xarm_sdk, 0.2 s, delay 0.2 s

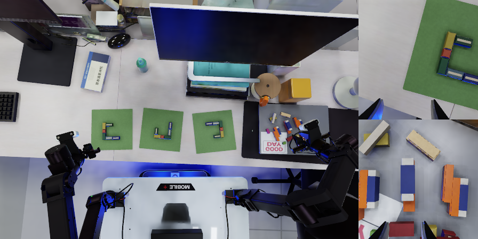R 281 -548 76, 44 19 -88, 38 -93 -1, 30. L 240 372 130, 42 13 -90, 27 -96 -1, 44. Camera 273 4 958, 9 -3 -100, -1 -100 3
right.set_servo_cartesian([280.5, -548.1, 75.9, -179.2, -28.6, 21.7])
right.set_gripper_position(294)
left.set_servo_cartesian([239.7, 372.0, 129.9, -179.1, -25.8, 15.1])
left.set_gripper_position(426)

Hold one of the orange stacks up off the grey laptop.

right.set_servo_cartesian([283.7, -547.3, 69.7, -179.3, -28.9, 21.7])
right.set_gripper_position(301)
left.set_servo_cartesian([240.0, 372.0, 130.1, -179.1, -25.8, 15.0])
